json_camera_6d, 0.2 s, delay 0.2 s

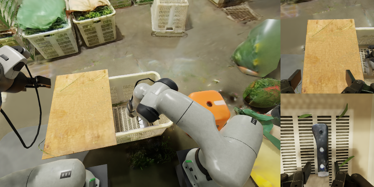R 29 169 1300, 12 52 85, 97 -23 0, 49. L -408 -24 568, -7 12 99, 98 -15 9, 88. Camera 1205, 0 -54 -84
{"right": {"position": [0.029, 0.169, 1.300], "rotation": [-0.195, -0.824, 0.532, 0.974, -0.229, 0.003], "gripper": 0.049}, "left": {"position": [-0.408, -0.024, 0.568], "rotation": [-0.156, -0.982, 0.102, 0.985, -0.146, 0.092], "gripper": 0.088}}

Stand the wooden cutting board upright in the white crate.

{"right": {"position": [0.027, 0.161, 1.285], "rotation": [-0.190, -0.823, 0.535, 0.974, -0.225, 0.000], "gripper": 0.048}, "left": {"position": [-0.408, -0.024, 0.568], "rotation": [-0.155, -0.983, 0.102, 0.985, -0.146, 0.092], "gripper": 0.088}}
